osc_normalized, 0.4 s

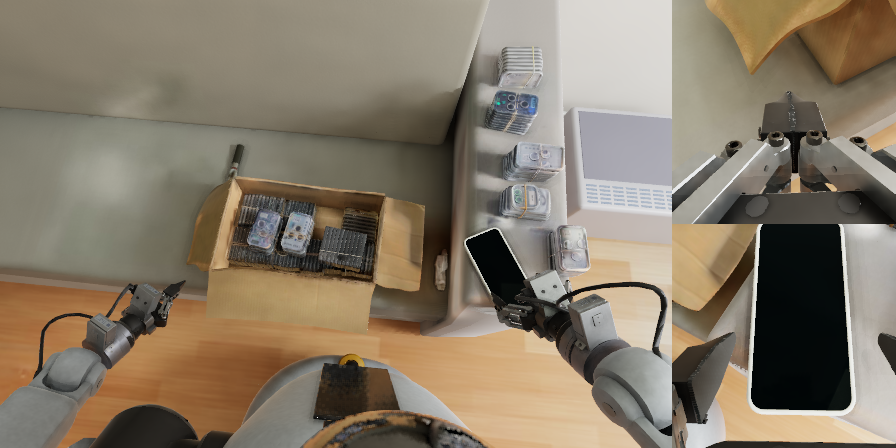R 300 -283 280, 57 20 -80, 46 -88 11, 91. L 273 407 77, 73 -36 -58, -44 -90 0, 0. Camera 116 33 1101, 31 3 -95, 10 -100 0

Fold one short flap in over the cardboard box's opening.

[0.000, 0.000, 0.000, 0.000, 0.000, 0.000, -0.87, -0.005, -0.007, -0.007, 0.001, -0.012, 0.007, 1.00]
